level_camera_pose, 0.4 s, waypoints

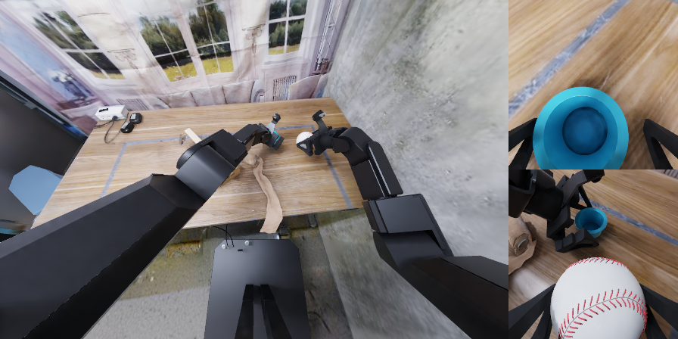R 209 440 392, -48 67 57, 77 0 64, 72. L 99 554 513, 47 71 52, 73 1 -68, 99. Base. Camera 589, 0 86 50, 100 0 0
R552610348452567557577500564072 L525639378547571552573501432099 B500500500

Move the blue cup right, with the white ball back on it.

R552610348452567557576500564050 L504614365545572552575502434100
